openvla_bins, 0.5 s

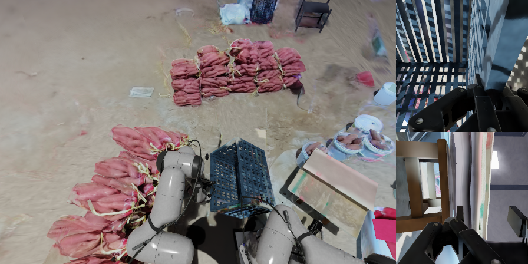R 743 543 1133, 65 -61 46, -1 -61 -79, 63. L 120 389 1395, 74 -3 67, -57 48 66, 12. Camera 1508, -1 -62 -79

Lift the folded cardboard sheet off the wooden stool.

149 111 139 128 128 128 141 128 128 128 128 128 128 0
